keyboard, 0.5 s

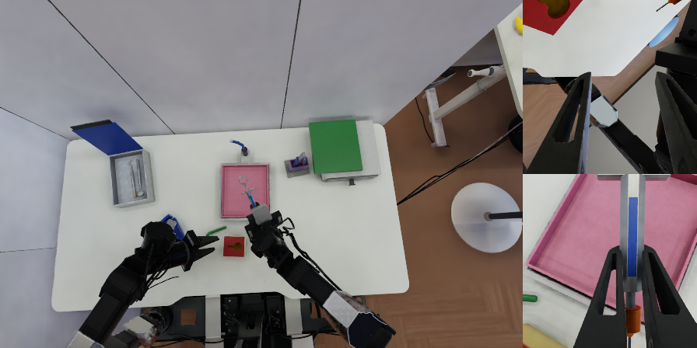R -28 816 68, -39 54 75, 90 6 42, 14. L -144 769 -39, 72 67 19, 40 -61 68, 42. Camera 960, -1 98 20, 100 1 0

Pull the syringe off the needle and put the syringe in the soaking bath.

R> a2 r28 s29 i12 q16 j5 x14 L> a10 r24 w5 k12 q5 l14 x2
